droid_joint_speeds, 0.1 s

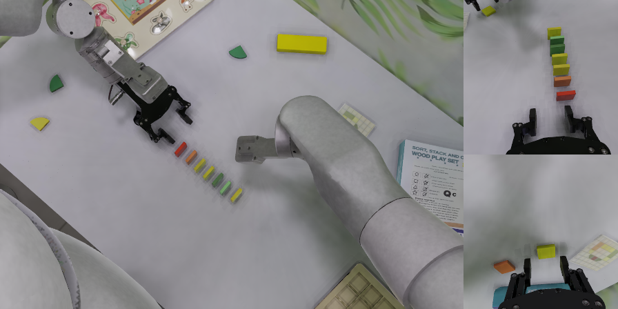R joints 83 18 -119 -86 0 40 60, 428 -112 34, 19 -22 -96, 82 57 3, 40. L joints -56 60 105 -83 -40 -19 -40, 315 156 22, -1 -78 -63, -100 2 0, 40. Camera 166 -95 1004, 17 14 -98, 63 -77 0

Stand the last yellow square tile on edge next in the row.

[0.01, -0.14, -0.09, 0.02, -0.02, 0.12, 0.02, 0.43, 0.00, 0.00, 0.00, 0.00, 0.00, 0.00, 0.00, 0.44]
